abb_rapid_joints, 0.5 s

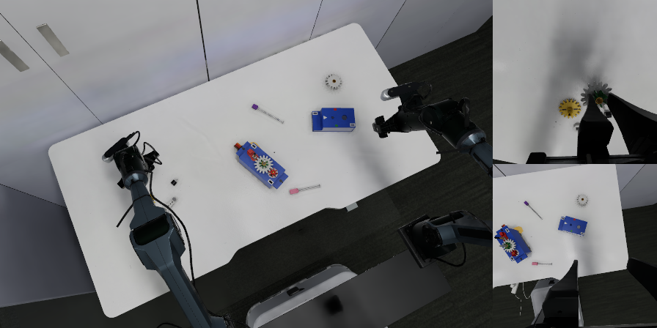R joints -8 80 -48 0 42 0, 301 -344 277, 31 -5 -95, -12 -99 2, 85. L joints 2 150 -117 3 53 -20, 518 337 68, 11 4 -99, 35 -94 0, 27. Camera 132 192 1229, 23 -13 -96, -43 -90 2
T_ROB_R: MoveAbsJ [-8.1,80.4,-48.3,-0.2,41.9,-0.3], vmax, fine, tool0;
T_ROB_R: g_MoveTo 84.5;
T_ROB_L: MoveAbsJ [1.9,150.0,-116.8,3.2,52.6,-20.0], vmax, fine, tool0;
T_ROB_L: g_MoveTo 27.4;

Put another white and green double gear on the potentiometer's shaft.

T_ROB_R: g_MoveTo 85.2;
T_ROB_L: MoveAbsJ [-8.2,142.7,-111.0,4.7,56.8,-23.1], vmax, fine, tool0;
T_ROB_L: g_MoveTo 12.4;
